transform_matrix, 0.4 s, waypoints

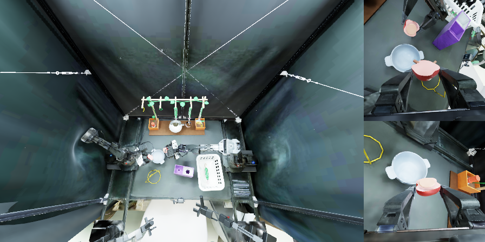R 60 131 131, 7 81 -59, 87 24 43, 47. L -25 250 202, 7 -67 -74, -81 -47 35, 47. Camera -217 19 1254, 44 -1 -90, 2 -100 2
right matrix: -0.492 0.868 0.068 0.060 0.539 0.243 0.806 0.131 0.683 0.434 -0.588 0.131; gripper: 0.047
left matrix: 0.584 -0.809 0.065 -0.025 -0.576 -0.470 -0.669 0.250 0.572 0.353 -0.740 0.202; gripper: 0.047

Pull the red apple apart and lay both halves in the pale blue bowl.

right matrix: -0.267 0.963 0.032 0.040 0.664 0.160 0.731 0.163 0.698 0.217 -0.682 0.123; gripper: 0.036
left matrix: 0.355 -0.900 0.252 -0.041 -0.680 -0.434 -0.591 0.298 0.641 0.038 -0.767 0.205; gripper: 0.036
